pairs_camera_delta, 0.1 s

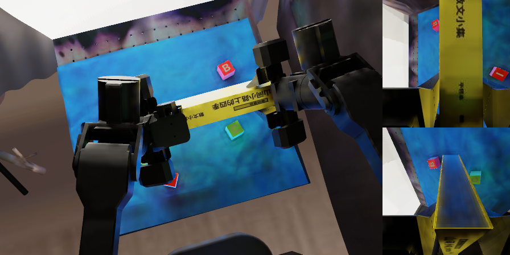R 120 -60 718, -50 -3 87, 25 95 17, 35. L -63 -9 699, 23 -24 94, 24 95 18, 35. Camera 850, 0 -23 -97

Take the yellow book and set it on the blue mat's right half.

R: position x=+0 y=+0 z=+0 rotation rx=+0.0 ry=+0.0 rz=-0.1 grip=-35 | L: position x=+0 y=+0 z=+0 rotation rx=+0.0 ry=+0.0 rz=-0.1 grip=+15
